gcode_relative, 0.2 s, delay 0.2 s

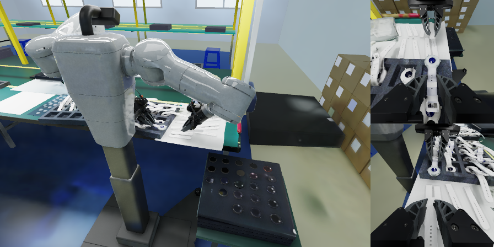R 177 -262 41, -1 70 -71, 100 1 0, 19. L 186 -88 42, -3 -67 -74, -100 5 0, 19. Camera -600 -436 612, 81 17 -56, 21 -98 0

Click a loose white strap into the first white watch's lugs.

T1 G91 G1 X-0.2 Y2.5 Z1.0 A0.0 B0.0 C0.0 S0.0
T2 G91 G1 X-0.1 Y-0.5 Z0.3 A-0.1 B0.1 C0.2 S0.0
